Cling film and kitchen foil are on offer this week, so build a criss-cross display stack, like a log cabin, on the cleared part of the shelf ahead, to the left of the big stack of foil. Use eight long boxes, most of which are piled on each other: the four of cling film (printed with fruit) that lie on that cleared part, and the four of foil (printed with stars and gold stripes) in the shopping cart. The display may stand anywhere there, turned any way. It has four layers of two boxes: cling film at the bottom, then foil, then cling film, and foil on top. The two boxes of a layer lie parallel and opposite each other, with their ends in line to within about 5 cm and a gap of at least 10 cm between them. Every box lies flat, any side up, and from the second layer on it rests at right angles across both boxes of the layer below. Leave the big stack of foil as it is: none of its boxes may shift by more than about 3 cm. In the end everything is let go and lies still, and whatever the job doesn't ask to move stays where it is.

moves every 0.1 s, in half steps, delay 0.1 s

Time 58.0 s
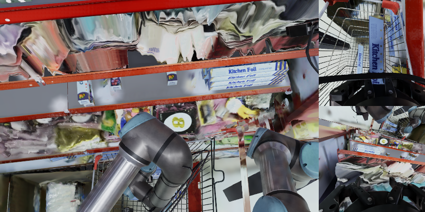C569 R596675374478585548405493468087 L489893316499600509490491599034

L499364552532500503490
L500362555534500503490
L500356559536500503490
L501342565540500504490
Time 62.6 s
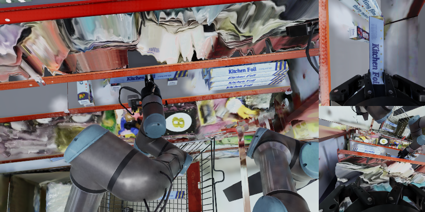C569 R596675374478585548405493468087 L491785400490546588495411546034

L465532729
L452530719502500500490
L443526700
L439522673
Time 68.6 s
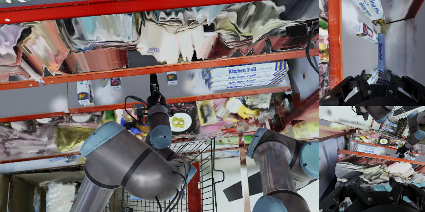C569 R596675374478585548405493468087 L496787388490540591495408540068

L478476329
L477478367
L482484413
L487490450
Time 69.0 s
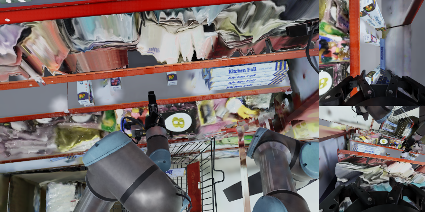C569 R596675374478585548405493468087 L494785368490541591495409540068

L492494475
L496498487
L497500493
L499500496
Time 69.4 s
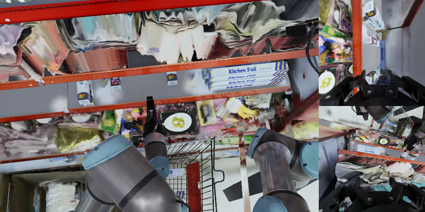C569 R596675374478585548405493468087 L493784363490541591495409540068

hold
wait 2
L509524495494502501500
L530592476478510499500
L553690439456516498500
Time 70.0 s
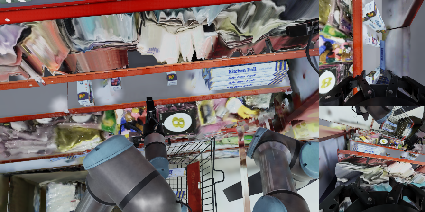C569 R596675374478585548405493468087 L493784363490541591495409541068

L567792388430520494500
L553756397438516495500
L534692416452510497500
L522726376440508497500
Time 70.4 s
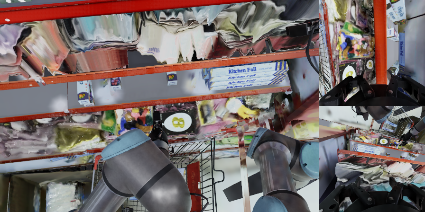C569 R596675374478585548405493468087 L500810354497559580497420559068

L503770323424502497500
L499732342434502498500
L494674374448500499500
L477676349443494502500
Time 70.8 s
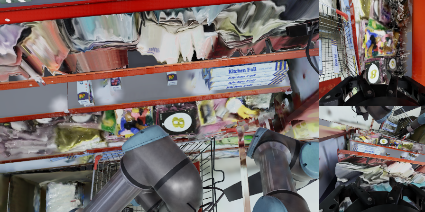C569 R596675374478585548405493468087 L502838337500578562497438578068

L463674333439492503500
L461658339443490506500
L465618376457492506500
L475574420473494504500
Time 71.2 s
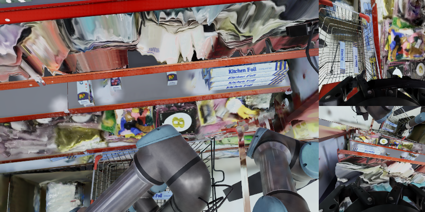C569 R596675374478585548405493468087 L499858320498590543495457590068

L484540455486496502500
L491520477492498501500
L496510487
L497506493
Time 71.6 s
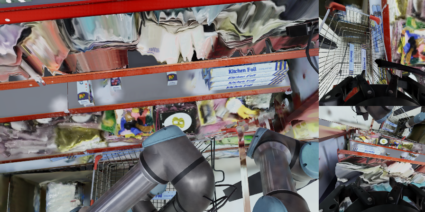C569 R596675374478585548405493468087 L497864312496594535494465593068

L499504496
hold
hold
hold
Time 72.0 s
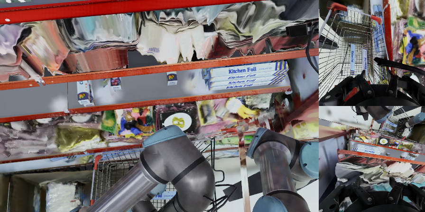C569 R596675374478585548405493468087 L497865312496594534494466594068

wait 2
L503510505
L512542512496500501500
L521590521490500501500
L530648531484500502500
L533704537476500501500
L532752541470500500500
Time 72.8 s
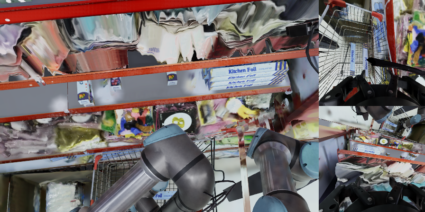C569 R596675374478585548405493468087 L499874314496595530494469595068

L522708531476500501500
L514728528474500498500
L505744521472500496500
L496766516468500495500
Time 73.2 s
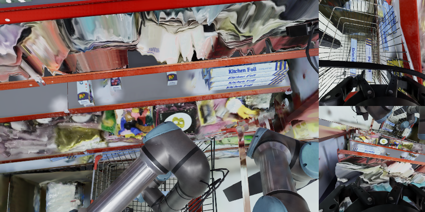C569 R596675374478585548405493468087 L503902318496598520494480598068

L493712509476500497500
L486708502477500495500
L480692495479500495500
L479676491479498495500
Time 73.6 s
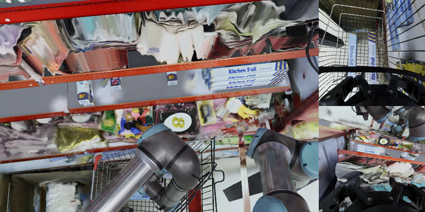C569 R596675374478585548405493468087 L502930320497600509493491599068

L481642489482498495500
L487596492488498496500
L491558493492500497500
L495530495
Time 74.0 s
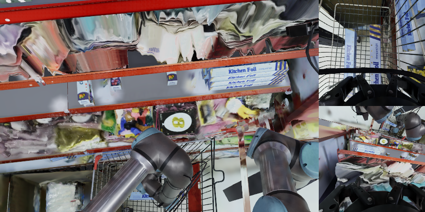C569 R596675374478585548405493468087 L500948319499600501492499600068

L498514498
L498506498
hold
hold
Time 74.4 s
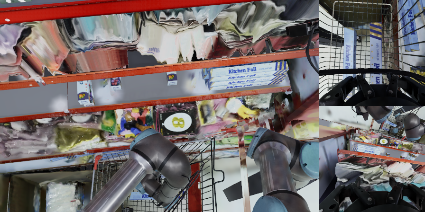C569 R596675374478585548405493468087 L499950319500600500493500600068

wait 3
L500512500
L500524500
L502528502
L502526502
L502524502
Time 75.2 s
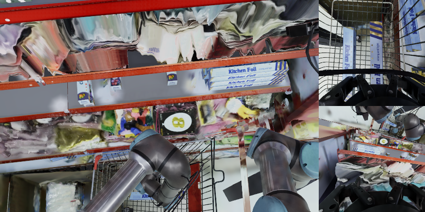C569 R596675374478585548405493468087 L499952319500600500493500600068

L500520502
L500518502
L500518502
L500518502
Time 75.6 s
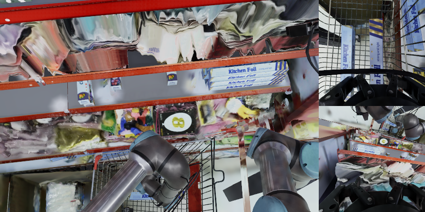C569 R596675374478585548405493468087 L499955319500600500493500600068

L500518502
L500518502
L500512502500498500460
L500508502500498500460
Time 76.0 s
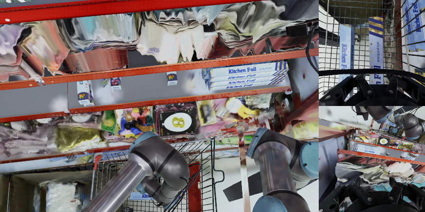C569 R596675374478585548405493468087 L499957319500600500493500600068

L500504500500498500460
L500500500
L500498500500500500460
L500498500500500500460
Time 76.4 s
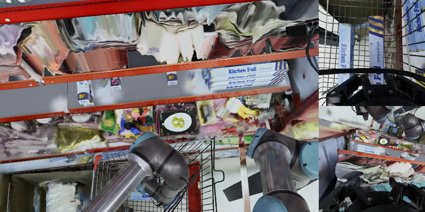C569 R596675374478585548405493468087 L499958319500600500492500600041

L500498500500500500464
L500496500500500500466
L496474497500500500466
L493454495500500500466
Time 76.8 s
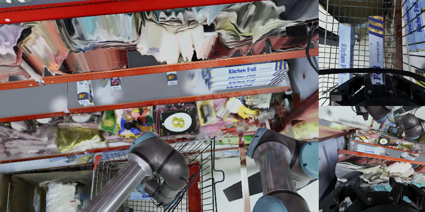C569 R596675374478585548405493468087 L499958319500600500492500600035

L487410492
L485374492
L478344487
L474326482
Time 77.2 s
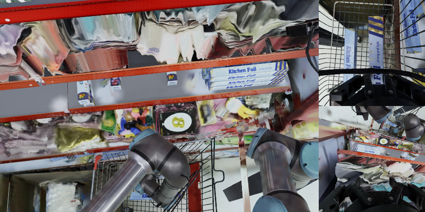C569 R596675374478585548405493468087 L497949318500600499492501600035

L480360487
L476356482
L474350482502498500490
L472334484
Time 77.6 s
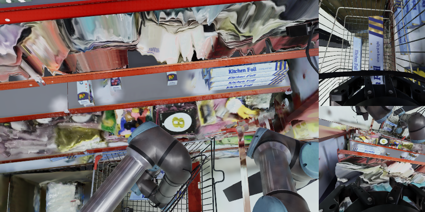C569 R596675374478585548405493468087 L494931316500600499492501600035

L472320486506498501490
L477360491506498501490
L480356501510498501490
L482350510516498500490
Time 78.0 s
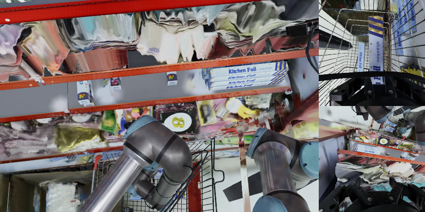C569 R596675374478585548405493468087 L491912314499600501491499600035

L486334526522498501490
L488322539528498502490
L493360533524500501490
L496358544528500502490
